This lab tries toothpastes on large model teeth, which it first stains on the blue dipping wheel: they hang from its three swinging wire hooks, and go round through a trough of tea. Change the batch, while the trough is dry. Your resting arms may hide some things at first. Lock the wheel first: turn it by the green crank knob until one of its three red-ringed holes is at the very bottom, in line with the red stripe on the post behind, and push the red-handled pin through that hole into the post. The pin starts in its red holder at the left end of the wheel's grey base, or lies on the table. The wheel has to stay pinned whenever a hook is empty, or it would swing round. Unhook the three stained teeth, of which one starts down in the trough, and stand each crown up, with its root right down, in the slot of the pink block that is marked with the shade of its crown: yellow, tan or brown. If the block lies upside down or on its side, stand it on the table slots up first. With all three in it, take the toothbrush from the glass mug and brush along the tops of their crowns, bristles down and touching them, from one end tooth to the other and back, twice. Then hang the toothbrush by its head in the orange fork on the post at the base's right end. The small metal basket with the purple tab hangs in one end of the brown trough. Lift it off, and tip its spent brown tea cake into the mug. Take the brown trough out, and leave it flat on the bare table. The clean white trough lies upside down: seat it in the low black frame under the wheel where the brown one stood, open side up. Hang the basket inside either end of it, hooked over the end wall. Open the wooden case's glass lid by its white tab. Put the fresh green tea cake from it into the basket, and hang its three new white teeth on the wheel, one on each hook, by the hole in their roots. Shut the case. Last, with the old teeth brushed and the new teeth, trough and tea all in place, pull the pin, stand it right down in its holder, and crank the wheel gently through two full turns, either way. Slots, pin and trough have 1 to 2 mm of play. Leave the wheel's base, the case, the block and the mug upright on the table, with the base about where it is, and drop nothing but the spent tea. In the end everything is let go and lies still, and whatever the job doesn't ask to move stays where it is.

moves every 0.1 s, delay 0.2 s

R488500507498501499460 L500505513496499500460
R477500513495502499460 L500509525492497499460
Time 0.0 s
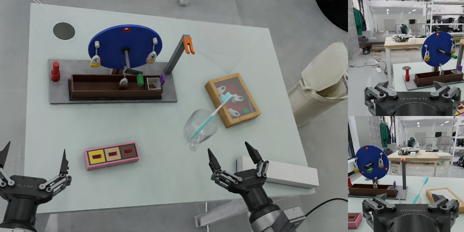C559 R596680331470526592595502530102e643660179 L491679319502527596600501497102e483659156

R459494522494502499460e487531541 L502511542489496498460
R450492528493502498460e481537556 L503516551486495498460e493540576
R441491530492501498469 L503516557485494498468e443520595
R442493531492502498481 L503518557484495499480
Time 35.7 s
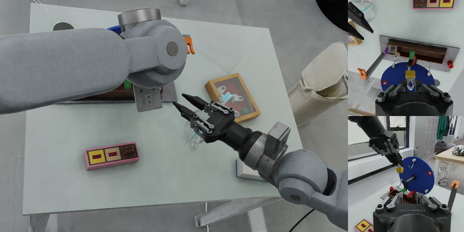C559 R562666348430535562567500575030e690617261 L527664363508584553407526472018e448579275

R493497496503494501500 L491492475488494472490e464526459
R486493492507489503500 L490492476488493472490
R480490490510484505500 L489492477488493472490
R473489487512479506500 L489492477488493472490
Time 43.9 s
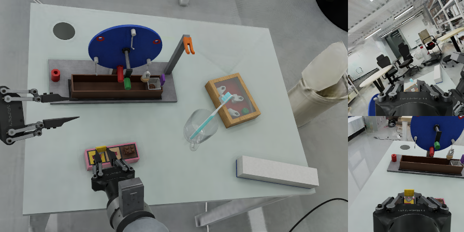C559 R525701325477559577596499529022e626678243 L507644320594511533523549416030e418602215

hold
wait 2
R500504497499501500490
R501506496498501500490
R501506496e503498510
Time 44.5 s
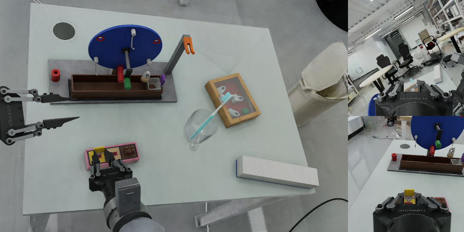C559 R525702325477559577596499529022e625679243 L508644320594511533523549416030e418601215

R501507498e505496515
R501506501
R500506501
R500504501
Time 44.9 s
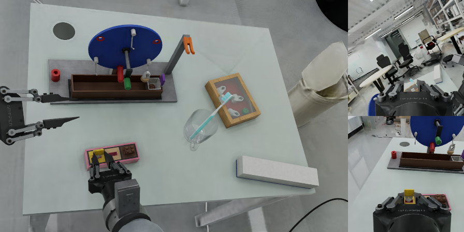C559 R525704324478560576596500528022e626678246 L507644320594511533523549416030e418601215

R499502502e501497513
R499502503e501496515
R501504503
R502507499
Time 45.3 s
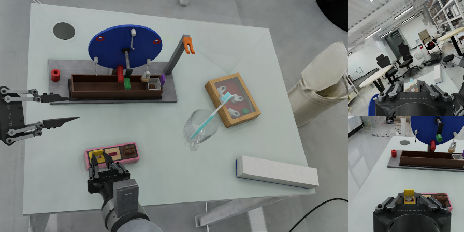C559 R524705325477561576596500529022e627677248 L507644320594511533523549416030e418601215

R501506498
R500507498
R500508498e502498506
R501507498e502498507
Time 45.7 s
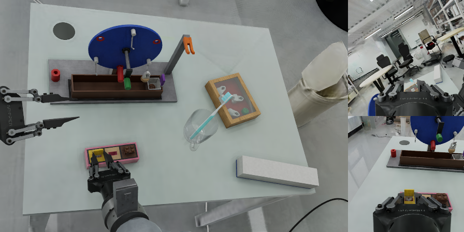C559 R525706325478560577596499528022e627676250 L507644320594511533523549416030e418601215

R501506500
R501508500
R501507499
R501506499
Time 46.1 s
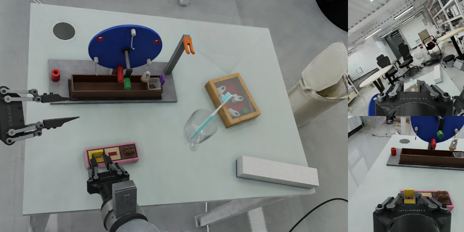C559 R525709324478560576596500528022e628676252 L507644320594511533523549416030e418601215

R501506499
R501505499
R501503499
R501502499
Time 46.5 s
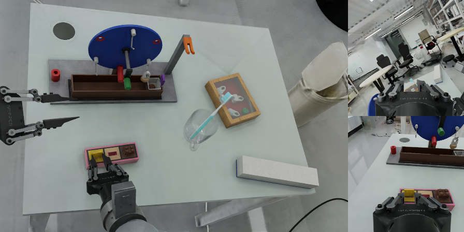C559 R525710325478560577596499528022e628676252 L507644320594511533523549416030e418601215

R501502499
R500502499
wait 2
R500501499499500499514
R500501499499500499510
R500501500500500500507
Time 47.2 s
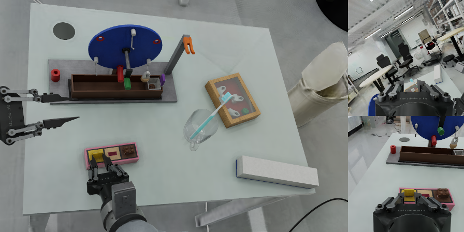C559 R525711324478561576596499528023e628676251 L507644320594511533523549416030e418601215

hold
hold
hold
L506508507499494498500
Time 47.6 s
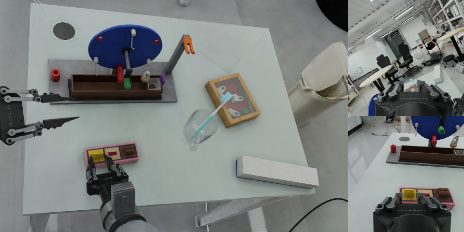C559 R525711324478561576596499528031e628676251 L507644320594511533523549416030e418602215

L513516513498488496500
R503495489 L523529515495482494500
R506490479 L528534520494476492500
R516486479 L534537519493475490500
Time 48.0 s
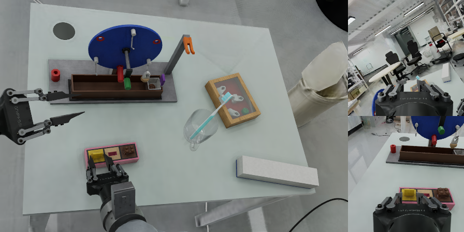C559 R526711324479561577596498528031e630676251 L511649328587507550541546421030e418604216

R525483486 L535537519493475490500
R540482499 L535537521493475490500
R548480508e543488490 L534537521493474490500e522559527
R553479515e547484490 L534537522493474490500e532570527
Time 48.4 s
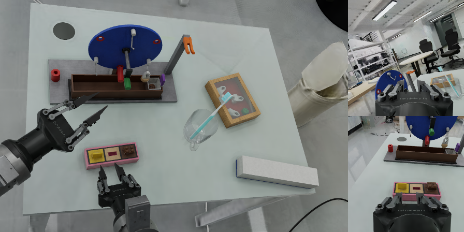C559 R533706318478561576596499529031e637675248 L521662338565503576571534438030e421613221

R552480514 L531535523494473490500
R553479514 L530536526494473490500
R553479514 L529539526494473491500
R553479514 L527538530494473492500
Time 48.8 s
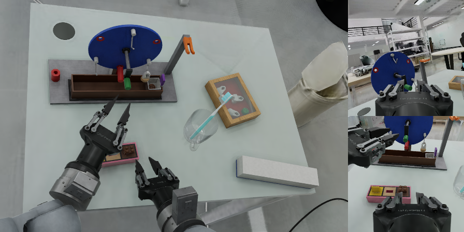C559 R554700322478561576596499529031e655667245 L533677349531504595593518469030e435639234

R553479514 L525537532494474492500
R553478514 L519531538495479494500e580538517
R553478514 L515527542496483496500e571524516
R552479514 L505521536497487497500
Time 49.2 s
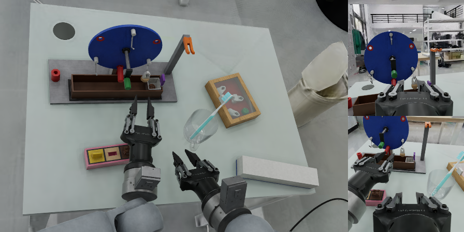C559 R577692328478561576596499529031e677649242 L548691363494510599600502506030e469664246

R550481513 L504515528498492498500
R540485511 L498509515499495500500
R530488508 L497504506
R514493504 L498502501
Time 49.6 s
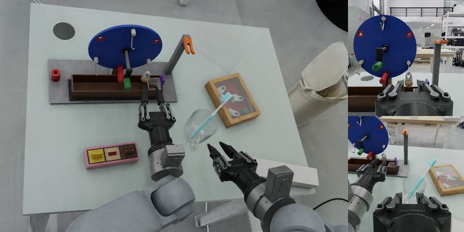C559 R594686333478561576596500529031e691631240 L550696374482513598598499518030e486668251

R505496502
hold
hold
hold
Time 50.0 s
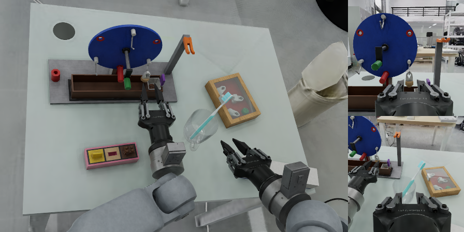C559 R600684334478561576596499528031e695623239 L549697375481514597598500519030e487668252

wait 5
L498501506
L497501511500501500500
L496501512
L497500509
L497502507
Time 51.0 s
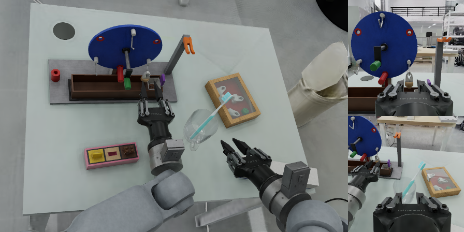C559 R600684334478561576596499528031e695622239 L549697377482514597598499518030e488668252

L498501507
L498501508
L498501508e499494509
L499501508e498493510
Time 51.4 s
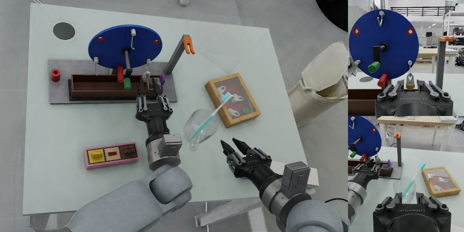C559 R600684334478561576596499528031e695622239 L548698380482514597598500518030e488667254

L500500504
hold
L501501499500501500477
L500500500500501500477
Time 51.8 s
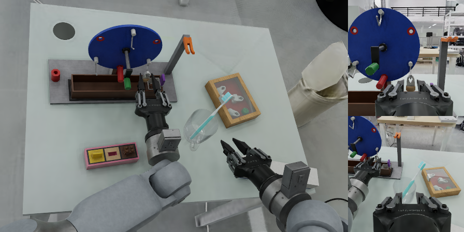C559 R600684334478561576596499528031e695622239 L547698383481513597598499519030e488666256

L500501500500500500485
L500501500500500500491
L500501500500500500491
L500500499500500500491
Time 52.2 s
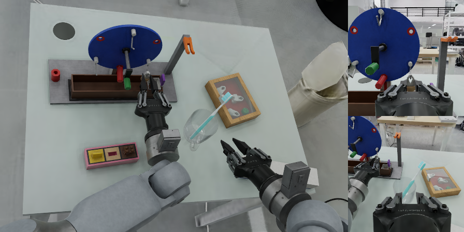C559 R600684334478561576596499528031e695622239 L547698383482513597598499518018e488665256

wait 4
R494498498506496498500 L501499499494500499490
R489495497511493497500 L501497498488500498490
R482497491516489496500 L502495497486500497490
R478495490522486495500 L502494496487501497490
R477500487522485494500 L503492494490501497490
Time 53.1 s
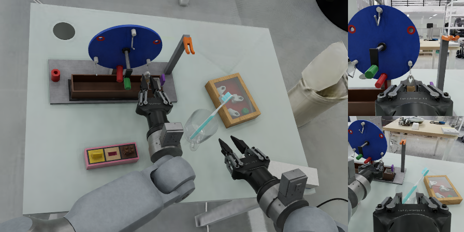C559 R595679335472547584592490537031e695623238 L547698382482527595598500519018e486664257

R477501488522485494500 L502490492492500498490
R477499490524485494500 L502488491496500498490
R478499491524485494500 L503487491
R479500491523485493500 L501490488498501497490
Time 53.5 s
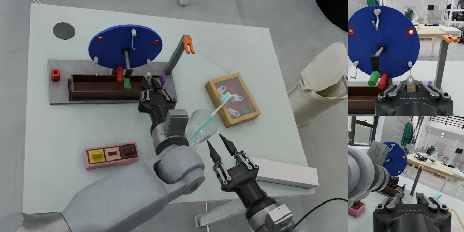C559 R584674331455518587581466549031e694626236 L548695379483538591598499518018e483664257

R479498493524485493500 L501490486496503494490
R478496494525485494500e490521500 L498484480493506486490
R478496494525485494500e489522501 L499481473489509480490
R479495496525485494500 L497473468488511476490
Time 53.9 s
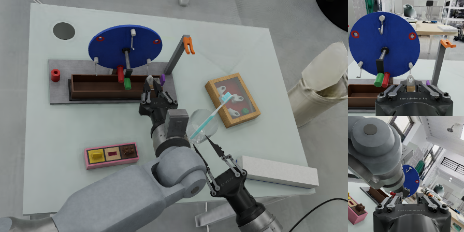C559 R575671327438495578567445550031e691631236 L548692373489544589599494515018e479663255

R479494497525485494500 L499470466487512474490
R479493497526486494500 L497470465486512474490
R478493497526486494500 L497469465486512473490
R479493498524486494500 L495471466487511474490
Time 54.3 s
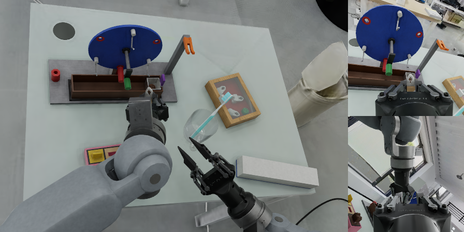C559 R564667322419474552549421536031e686640240 L548684358526561575590458504018e460660243

R479491498524486495500 L493473467486511475490
R484493500519489496500 L493475466486512475490
R488495501514493497500 L491476468486511474490e462469478
R494498501507497499500 L491480469485510475490e465467482
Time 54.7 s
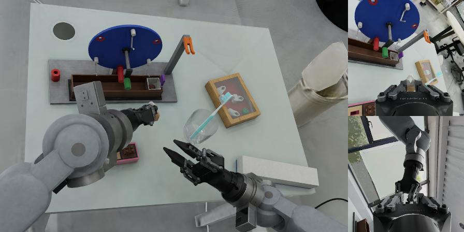C559 R556664320409468527538409519031e681645246 L548674344558560556571430501018e446654233

R498499502e500494512 L490482470485510477490
Re502491512 L493485477488508482490
L492491485491505487490e476463501
L496495493496503493490e480468504
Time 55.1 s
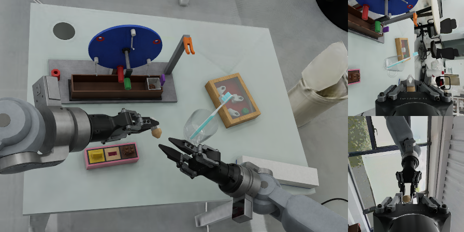C559 R553663320408466520536408512031e679646251 L546664328585542531541409510018e434642226

L494503499
hold
hold
hold
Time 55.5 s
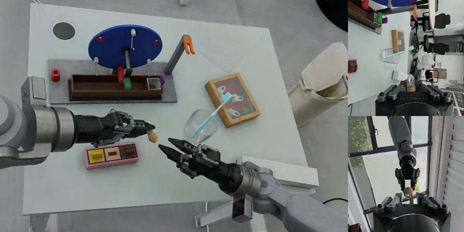C559 R553663320408467520536408512031e679645252 L545662326588537528535407512018e429635226

hold
R494498501501499499500
R490496502
R488494502501498500500
R490496500e497497512
R492497500e498495512
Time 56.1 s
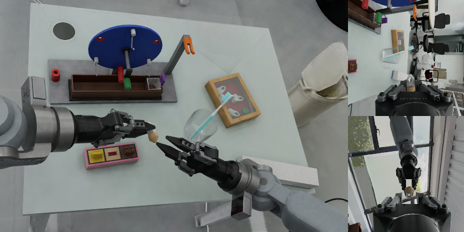C559 R551662321407468519535407512031e679645254 L545662326589537528535407512018e429635226

R493499500
R493498501
R492497501
R492496500
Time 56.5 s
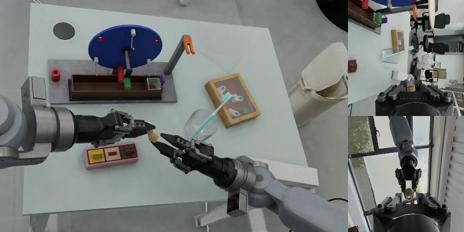C559 R548661321407468518535407512031e677644257 L545662326589537528535407512018e429635226

R495497499e499497506
R497498499e500496506
R498499498500499500478
R499499499500499500478
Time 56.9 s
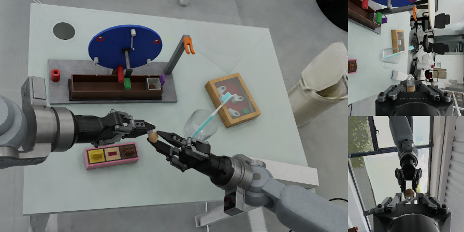C559 R546661322407467518535407512031e677644258 L545662326589537528535407512018e429635226

R500499499500500500484
R500500499500500500488
R500500499500500500488
R499500499500500500488
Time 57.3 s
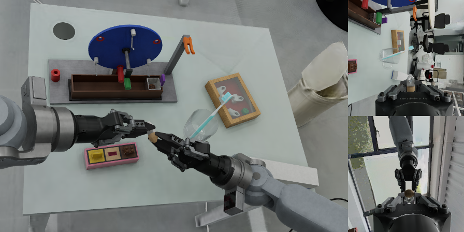C559 R546660322407467518535407512021e677643259 L545662326589537528535407512018e429635226

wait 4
L500500500500500500514
L500500500500500500514
L500500500500500500511
hold
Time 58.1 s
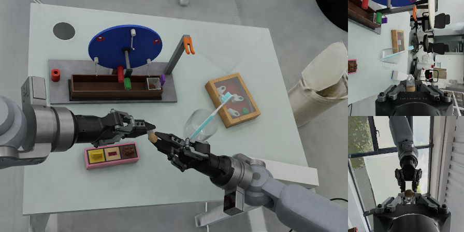C559 R546661322407467518535407512021e677643259 L545662326589537528535407512023e429635226

hold
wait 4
L491496497
L481492494
R499505501494503501490 L477491493
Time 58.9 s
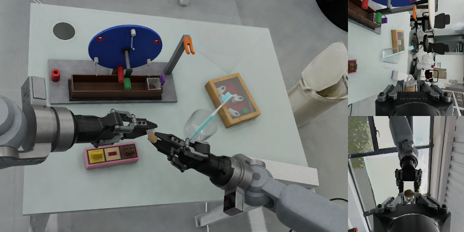C559 R546661322407467518535407512021e677644259 L545662326589537528535407512030e429633226

R497509502489507502490 L480492492
R494516501482511504490 L489496495
R493519501477513506490 L497499498
R491522498474514507490
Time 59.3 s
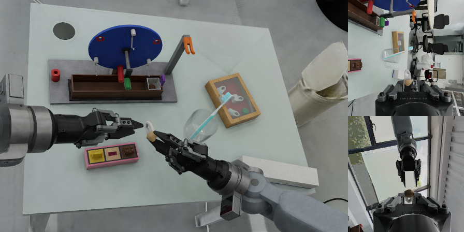C559 R546663324410468529538410519021e677645256 L537659324588537528535407512030e423621224

R491521499474515507490
R490520498474515507490
R490520499474515507490
R490519500475515507490 Le498491503
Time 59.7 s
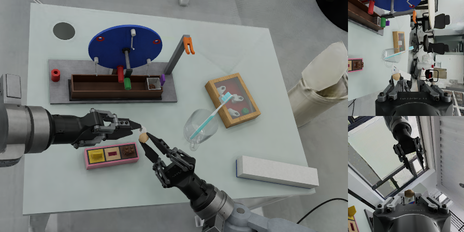C559 R544673325422477559552424540021e674651249 L536659323588537528536407512030e422618224

R490518501475515508490 Le498490503
R491517501475515508490
R491517501475516507490
R491517502475516507490
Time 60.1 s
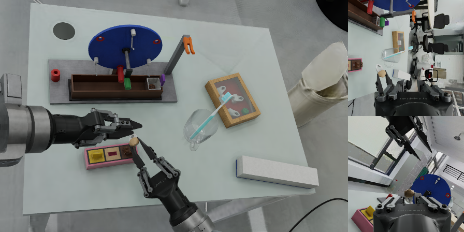C559 R541684326442500581570450551021e666662240 L537659323589537528535407512030e421616224

R490517502475516508490
R494508502486509505490e476515489 Le499495501
R497499501496503502490e494503503 Le499495501
R499509503489507503490
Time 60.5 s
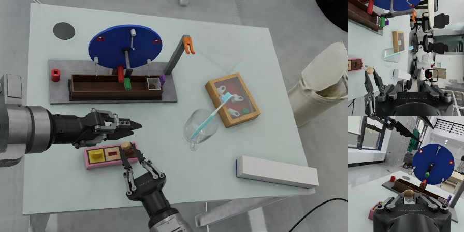C559 R538691326457522587583471548021e655670234 L537659323589537528535407512030e421616224

R497508502490506503490e484508502 Le500498500
R496498501497503502490e494502509 Le500498500
R498509502489507502490
R497509502489506502490e483507503 Le500499500
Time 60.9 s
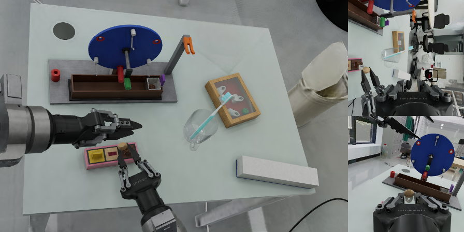C559 R537693327462530588587479545021e649673234 L537659323589537528535407512030e421615225

R493507503487509505490
R497507503491507503490e483506505 Le500499500
R494510502487509504490
R497513503485509503490
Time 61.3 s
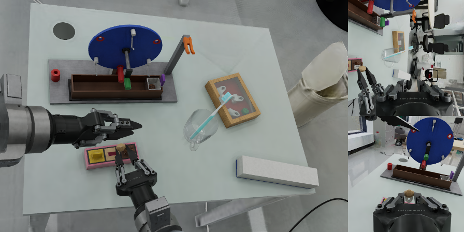C559 R536698327470544585592491537021e641676234 L537659323589537528535407512030e421614225

R495509503487509504490
R499506502493505502490e490501510
R499504501e502498514
R501499503
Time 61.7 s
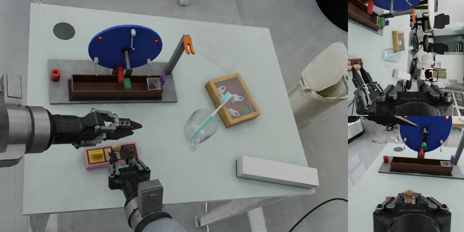C559 R534702327477557579596500529021e632679233 L537659323589537528535407512030e421614225

hold
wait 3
R500503500502501500490
R500506500503502501490
R500507498e506497512
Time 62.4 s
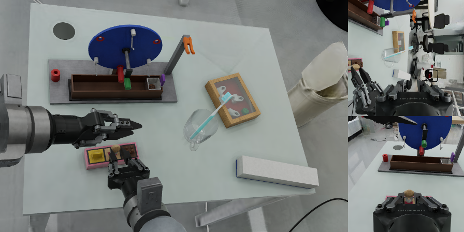C559 R534702327477557579596500528021e632678237 L537659323589537528535407512030e421614225

R500508498e507496516
R500505501
R500504502
R500503502
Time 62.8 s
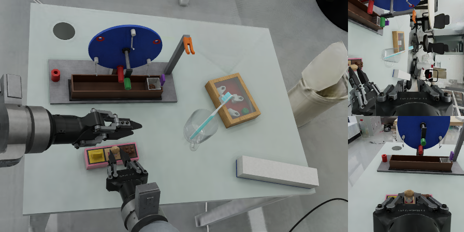C559 R534704327478555580596501526021e634677240 L537659323589537528535407512030e421614225

R500503503e502497513
R499503504e502497515
R500505502
R500506500
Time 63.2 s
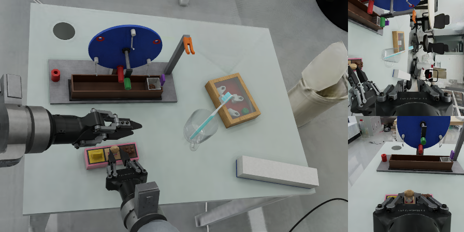C559 R534705328478555580597501526021e635677242 L537659323589537528535407512030e421614225

R501505499
R500505499
R500507499e502498505
R500507499e502498506
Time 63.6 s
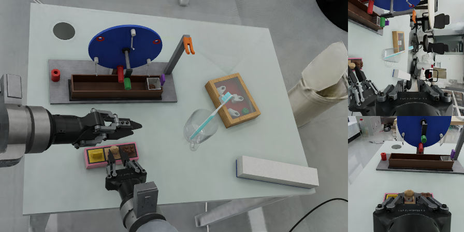C559 R534707328478555580596500526021e636676244 L537659323589537528535407512030e421614225

R501506500
R501507500
R500505500
R500505500
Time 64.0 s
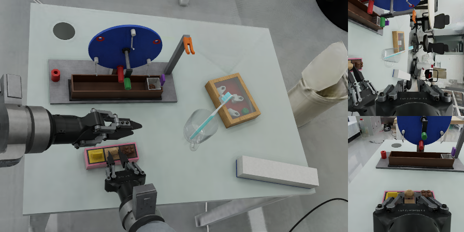C559 R534709327478555580596501526021e636676245 L537659323589537528535407512030e421614225

R500505500
R500504500
hold
hold
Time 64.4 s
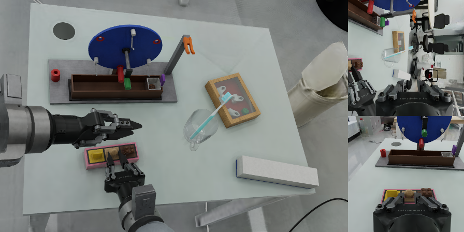C559 R534711328478555580596500526021e636676245 L537659323589537528535407512030e421614225

hold
R500501500500500499514 L510506507506501504500
R500501500500500500510 L521512513512503508500
R500501500500500500507 L538516519518505511500
L545520525523506513500
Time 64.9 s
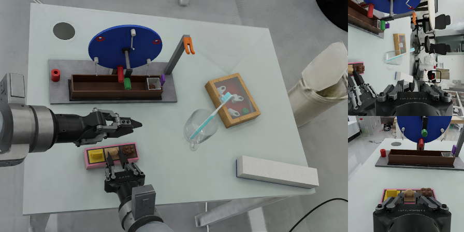C559 R534711328478555580596500526030e636676245 L540662326587540530541409504030e423618229

L550523525525507514500
L548524526525507515500
R500488497 L548524526524507515500e529518542
R501477495 L547525528524506515500e532516541
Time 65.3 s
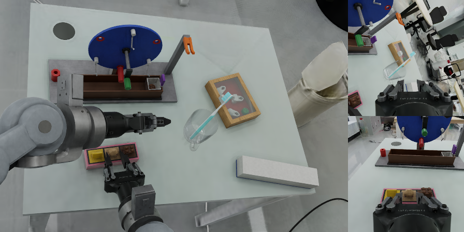C559 R534711328478555580596500526030e637676245 L559671337580546538558425469030e432628243

R511470492 L547527527525506515500
R523471491 L547527527524506515500
R538475490 L545526527523506515500
R546477489 L544525528524506515500
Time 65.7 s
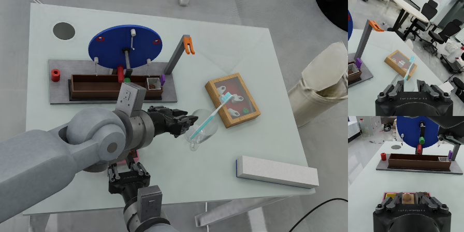C559 R537703325478555580596500527030e640675244 L576680347574548547567452443030e444634257

R551478488 L534522522519504512500e537513521
R551477487 L525518516513503509500e529512514
R550477488 L510511510506501505500
R550477488 L502505504
